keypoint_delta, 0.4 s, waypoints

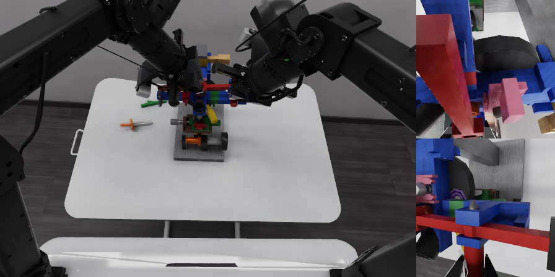R 68 436 337, -38 89 27, 92 40 -2, 14. L -5 443 369, 54 84 7, 2 -10 100, 22. Camera 700, 3 88 48, 100 -3 0

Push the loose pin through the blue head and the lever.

R502495500480492501519509500 L490487498500498511500500489
